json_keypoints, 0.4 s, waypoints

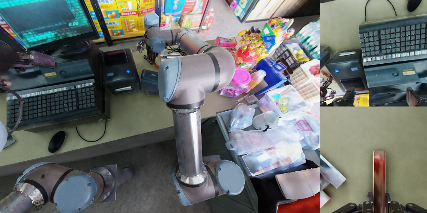R 739 -32 17, 0 0 -100, -68 73 0, 22. L 377 331 421, 48 -1 -88, 1 100 -1, 87. Camera 77 2 761, 38 -7 -92, -9 -100 4
{"right": {"points": [738.8, -32.0, 136.7, 753.0, -47.6, 16.8, 724.4, -16.8, 16.7]}, "left": {"points": [319.7, 333.3, 526.6, 378.0, 385.1, 420.8, 376.8, 277.9, 421.9]}}

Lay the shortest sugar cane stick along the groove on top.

{"right": {"points": [741.9, -86.0, 183.5, 750.7, -92.1, 63.6, 734.0, -80.5, 63.5]}, "left": {"points": [319.7, 333.3, 526.6, 378.0, 385.1, 420.8, 376.8, 277.9, 422.0]}}
